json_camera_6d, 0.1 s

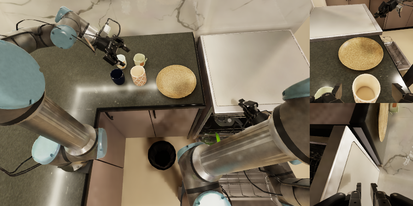R 431 0 804, -26 -62 74, -31 -68 -67, 20. L -140 -224 813, 74 40 54, -17 89 -42, 88. Camera 1662, -7 -44 -89
{"right": {"position": [0.431, 0.000, 0.804], "rotation": [-0.917, 0.398, 0.016, -0.306, -0.679, -0.667], "gripper": 0.020}, "left": {"position": [-0.140, -0.224, 0.813], "rotation": [0.654, -0.218, -0.725, -0.174, 0.889, -0.425], "gripper": 0.088}}

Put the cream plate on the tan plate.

{"right": {"position": [0.498, 0.039, 0.773], "rotation": [-0.955, 0.264, 0.137, -0.285, -0.675, -0.680], "gripper": 0.019}, "left": {"position": [-0.140, -0.224, 0.813], "rotation": [0.653, -0.219, -0.725, -0.174, 0.889, -0.425], "gripper": 0.088}}
